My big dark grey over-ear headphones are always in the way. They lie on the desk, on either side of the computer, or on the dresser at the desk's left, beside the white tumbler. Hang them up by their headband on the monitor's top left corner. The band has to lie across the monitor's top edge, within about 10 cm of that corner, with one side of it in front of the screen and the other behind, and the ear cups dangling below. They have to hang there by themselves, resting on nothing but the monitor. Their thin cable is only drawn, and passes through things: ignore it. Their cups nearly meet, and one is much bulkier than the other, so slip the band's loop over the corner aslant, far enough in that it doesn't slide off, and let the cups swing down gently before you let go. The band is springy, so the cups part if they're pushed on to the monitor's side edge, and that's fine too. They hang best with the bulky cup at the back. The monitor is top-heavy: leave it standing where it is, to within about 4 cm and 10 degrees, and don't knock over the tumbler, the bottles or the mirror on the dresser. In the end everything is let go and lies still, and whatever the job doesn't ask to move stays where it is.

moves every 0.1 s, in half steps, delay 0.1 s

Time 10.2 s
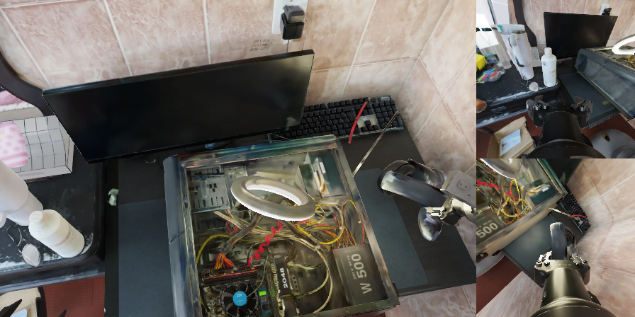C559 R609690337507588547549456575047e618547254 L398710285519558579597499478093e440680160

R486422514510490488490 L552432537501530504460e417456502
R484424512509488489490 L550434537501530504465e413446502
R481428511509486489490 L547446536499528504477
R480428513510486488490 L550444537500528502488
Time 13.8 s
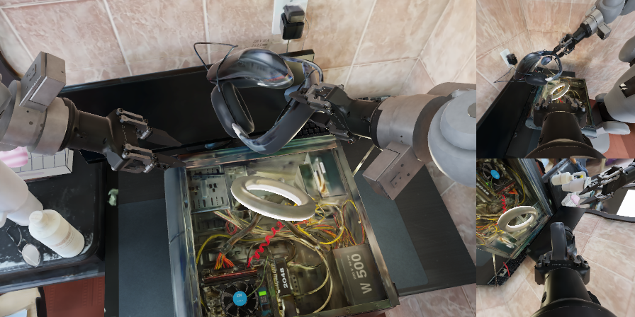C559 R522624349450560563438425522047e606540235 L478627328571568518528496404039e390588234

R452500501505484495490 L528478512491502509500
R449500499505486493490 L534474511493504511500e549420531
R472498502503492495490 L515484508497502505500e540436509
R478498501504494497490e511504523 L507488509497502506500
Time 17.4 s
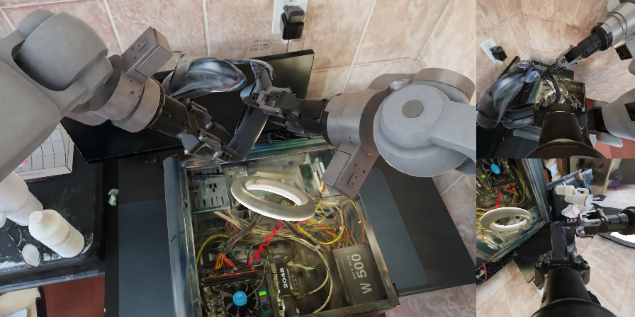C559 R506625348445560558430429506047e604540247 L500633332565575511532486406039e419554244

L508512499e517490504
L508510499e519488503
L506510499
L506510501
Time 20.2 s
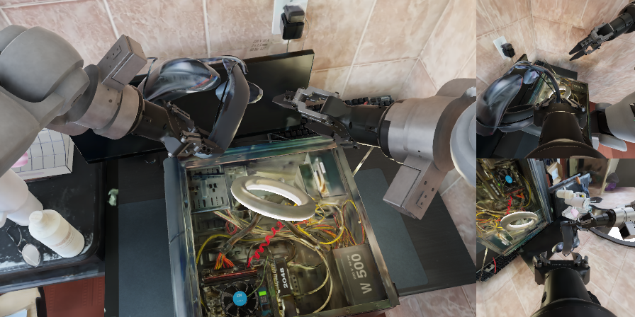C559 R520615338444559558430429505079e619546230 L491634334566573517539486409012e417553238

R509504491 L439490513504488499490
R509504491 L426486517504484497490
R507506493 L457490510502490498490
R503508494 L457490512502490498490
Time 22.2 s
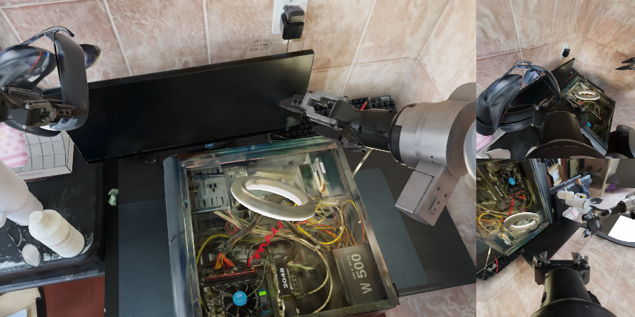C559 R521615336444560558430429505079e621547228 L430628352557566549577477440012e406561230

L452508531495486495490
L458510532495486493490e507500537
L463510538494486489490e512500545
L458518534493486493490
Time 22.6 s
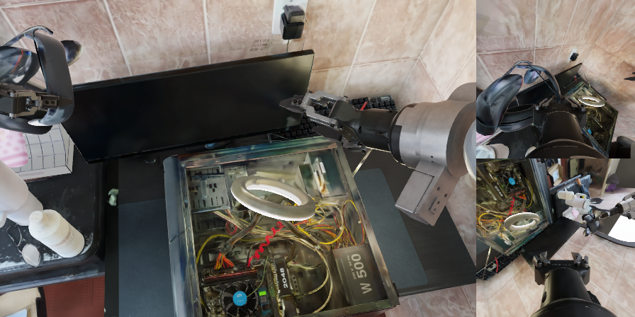C559 R521615336444560558430429505079e621547228 L422631359557564552581469450012e406563236

L475510520495492497490
L484504518497494496490
L489506522497494494490e515498534
L487510522495494495490e519496538
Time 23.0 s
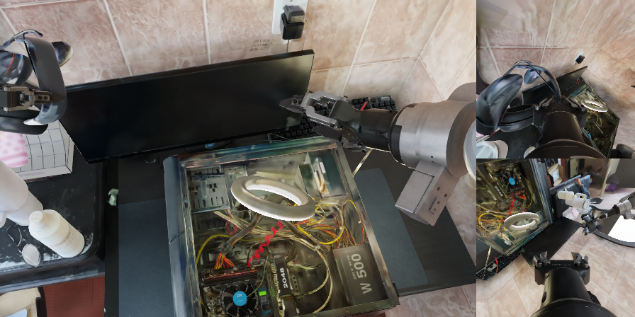C559 R521615336444560558430429505079e621547228 L418634363557563553582464455012e406564242

L488510518495496497490
L488506514497496496490
L494502513
L495500511500498498490e515494520
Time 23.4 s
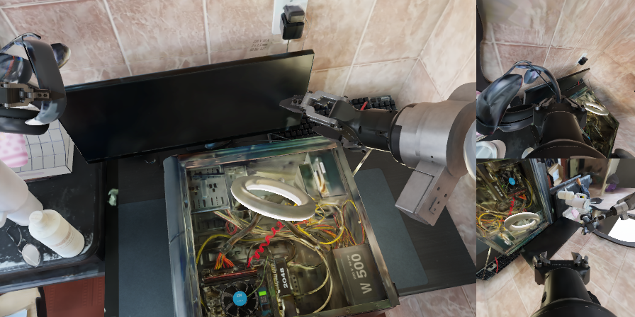C559 R521615336444560558430429505079e621547228 L416636365557563553582461458012e409564247

L495502511498496498490e519492522
L493506509
L493504509498498498490
L495502507
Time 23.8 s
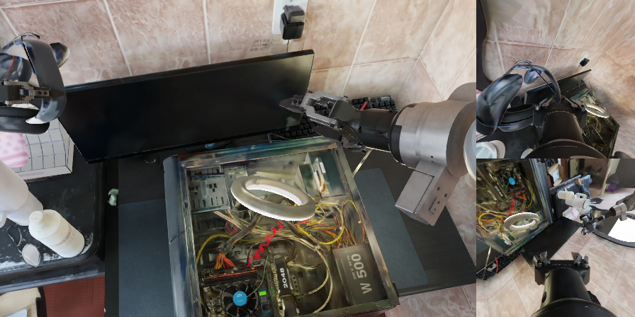C559 R521615336444560558430429505079e621547228 L414637367556563553582459461012e410564250

L499498506
L501494504e511494507
L502496502e511492507
hold
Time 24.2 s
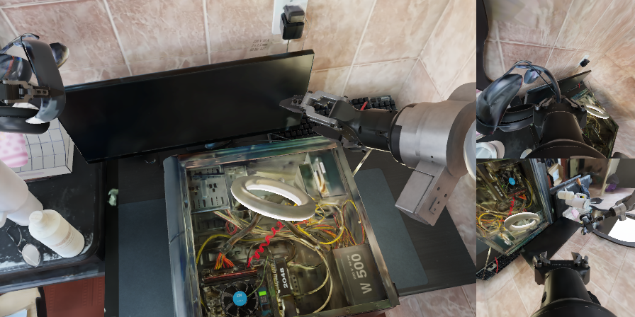C559 R521615336444560558430429505079e621547228 L414637367557563553582459461012e411565251

hold
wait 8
L505520503501500492490
L507540507502502484490
L505558507501502482490
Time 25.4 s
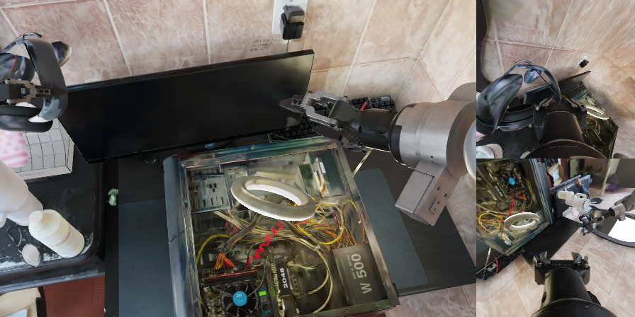C559 R521615336444560558430429505079e621547228 L416640368561559553580455460012e410567253

L503554510502502484490
L508542511503504481490
L505538509503502481490
L499524506501500490490
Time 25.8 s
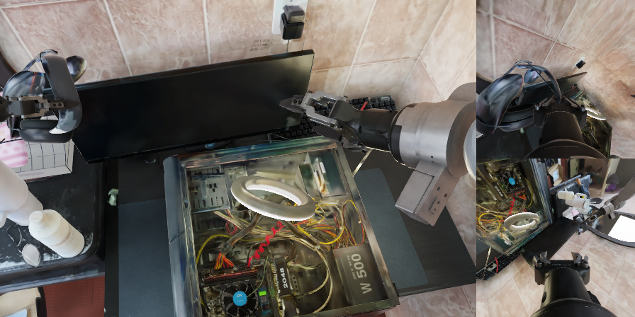C559 R521615336444560558430429505079e621547228 L417650370569550552572446457012e405576258

L503516508502500488490
L506512511504500485490e476540501
L501520504502498488490e475538497
L501510506502498488490
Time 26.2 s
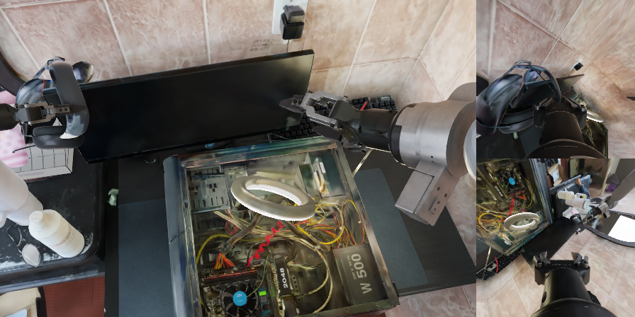C559 R521615336444560558430429505079e621547228 L418654371573544553568441457012e402583260

L507506509504500485490
L505508507502498488490
L499506504501498492490
L501502504503498492490e485524492
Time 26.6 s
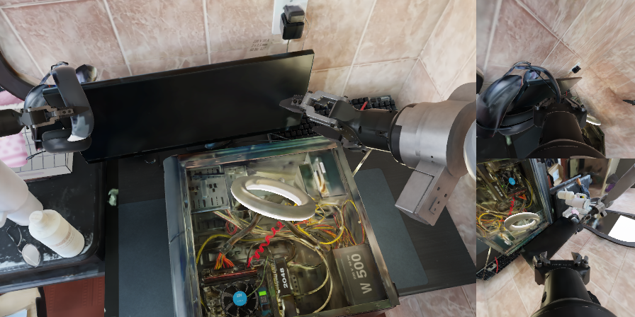C559 R521615336444560558430429505079e621547228 L420655373576536554563436456012e399589260

L503504506503498490490e481530493
L505504505502498488490
L505504505503500490490
L500502502501500494490
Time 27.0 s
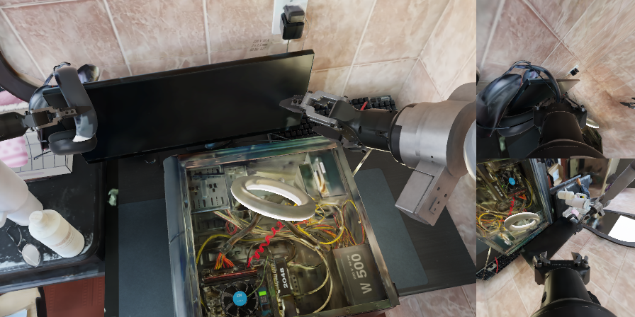C559 R521615336444560558430429505079e621547228 L421656373578531555558432455012e398592260

hold
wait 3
L498502500
L498506500
L498508498
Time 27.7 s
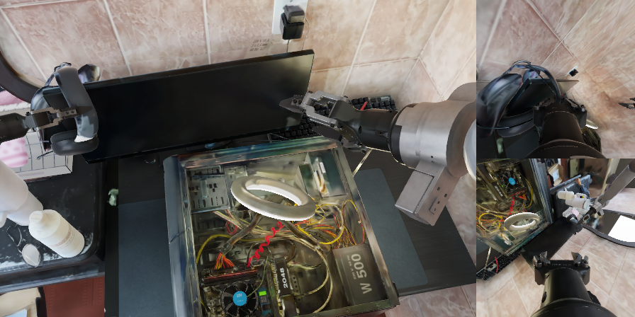C559 R521615336444560558430429505079e621547228 L421656374578530555558432455012e397593261

L500500500
L500500500
hold
hold
L500500500500500500540
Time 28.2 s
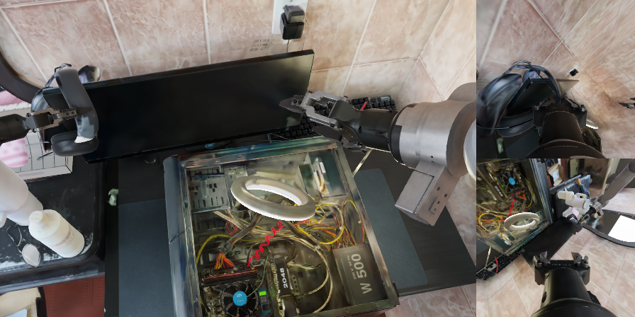C559 R521615336444560558430429505079e621547228 L421657373578530555558432455012e397594261

L500500500500500500540
L500500500500500500540
L500504498498500500533
L500506498498500500520
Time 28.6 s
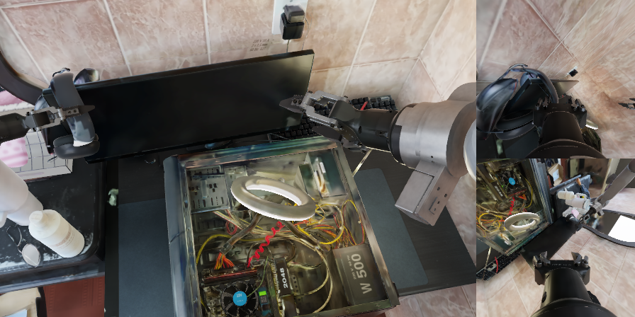C559 R521615336444560558430429505079e621547228 L421656374578529555558432455060e397593261

L500504498500500500511
L500504498
L500504498
L500504498
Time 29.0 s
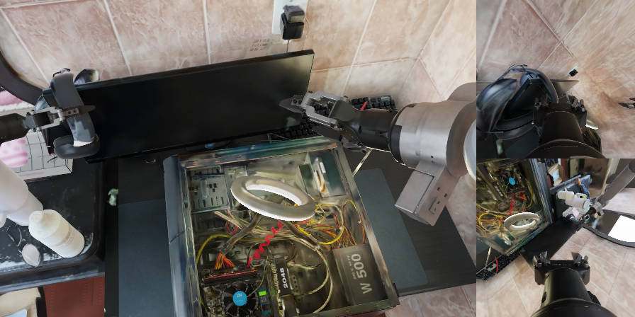C559 R521615336444560558430429505079e621547228 L421656373578529555558432455070e397594260

hold
L482498488
L467494478
L456490474
L458488474
L461486469500498500500e476506457
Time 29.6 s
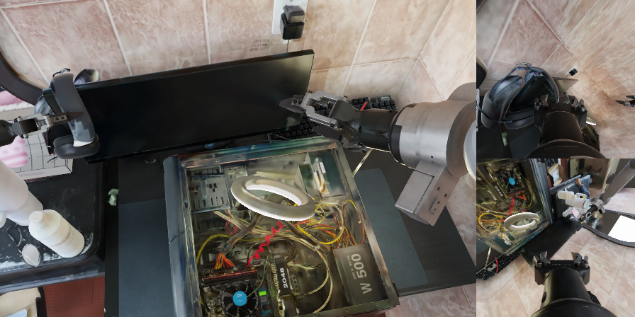C559 R521615336444560558430429505079e621547228 L414656368578530555557431455070e395594256

L463482467500494500500e472504441
L475470463502490500500
L488470459502490500500
L496474460502490498500
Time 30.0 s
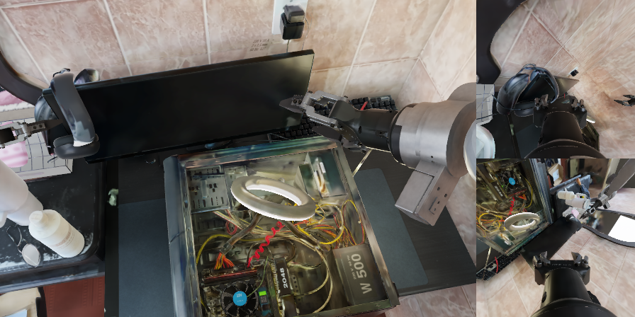C559 R521615336444560558430429505079e621547228 L407652361574531560561432459070e390593245

L503488477
L504488483500498498500
L499488482500496500500
L495486480
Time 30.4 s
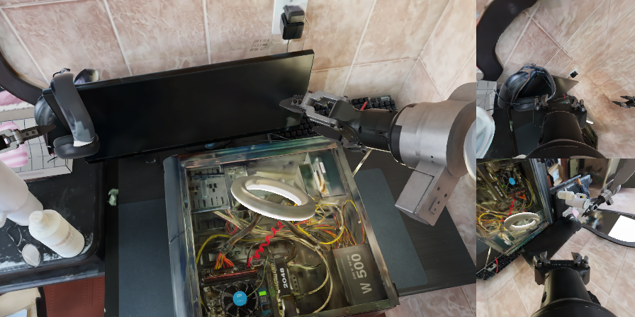C559 R521615336444560558430429505079e621547228 L406650356571531563563432462070e388592235

L499490482500496498500
L498490488
L501492490500498500500
L501492492502498500500
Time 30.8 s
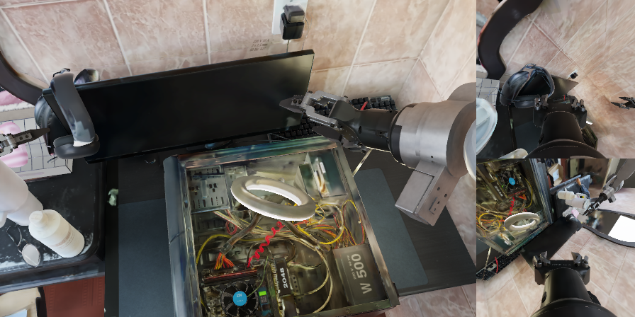C559 R521615336444560558430429505079e621547228 L405648353570531564563432463070e387591229

L499492490502498500500e505482491
L499494490500498500500e507478495
L501494494
L502494498
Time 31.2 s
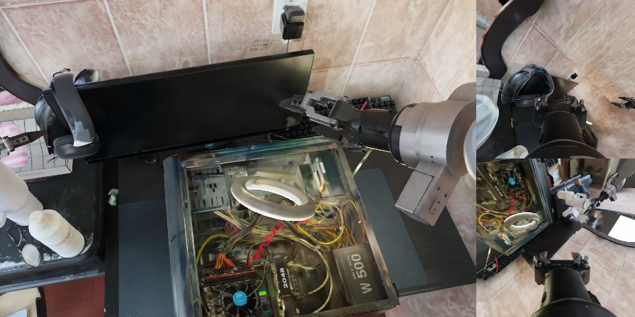C559 R521615336444560558430429505079e621547228 L405647351569530566564432464070e387590228

hold
hold
hold
hold
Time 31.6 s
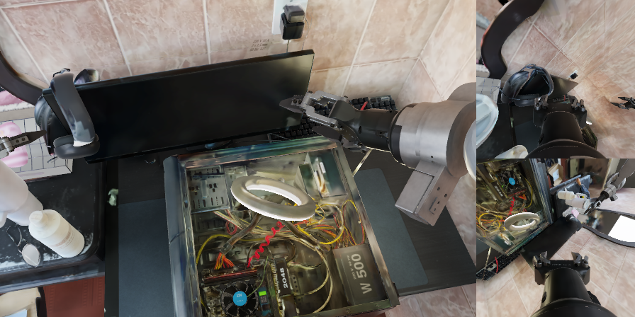C559 R521615336444560558430429505079e621547228 L405647351569530566564432464070e388589227

hold
hold
hold
hold
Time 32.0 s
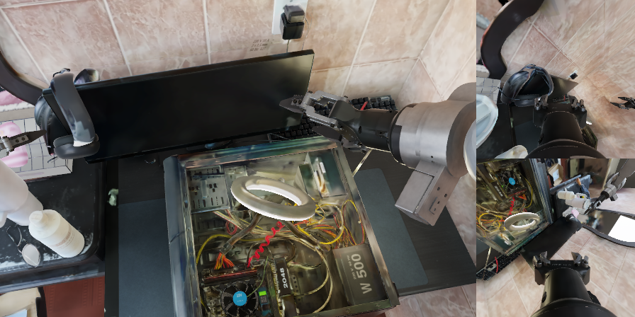C559 R521615336444560558430429505079e621547228 L405647351569530566564432464070e388589227

hold
hold
hold
hold
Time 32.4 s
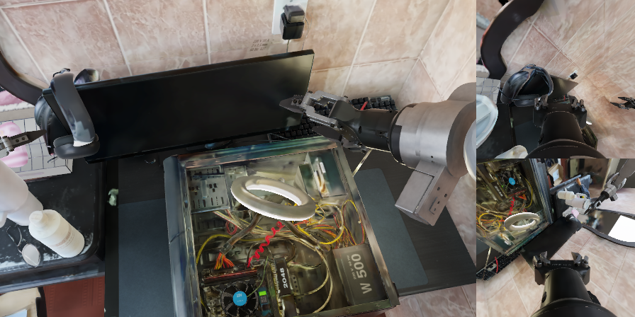C559 R521615336444560558430429505079e621547228 L405647351569530566564432464070e388589227

hold
hold
hold
hold
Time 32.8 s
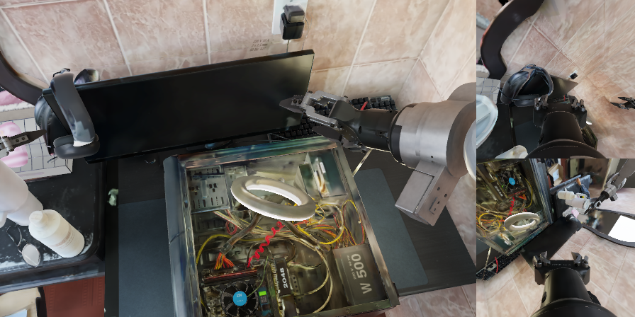C559 R521615336444560558430429505079e621547228 L405647351569530566564432464070e388589227

done
